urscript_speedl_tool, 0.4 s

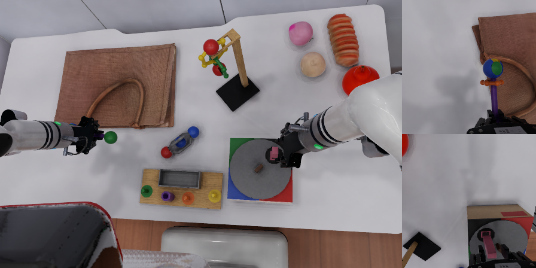R 22 689 144, -38 93 3, -7 0 -100, 34. L -435 713 211, 4 97 24, 23 -25 94, 9. Camera 831, -21 94 26, 98 22 0

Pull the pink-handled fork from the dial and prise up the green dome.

speedl(in_tool([0.003, 0.000, 0.040, -0.01, 0.00, 0.00]), a=5) # right
rq_move(255) # right
speedl(in_tool([-0.031, -0.002, -0.004, -0.16, -0.07, 0.68]), a=5) # left
rq_move(255) # left
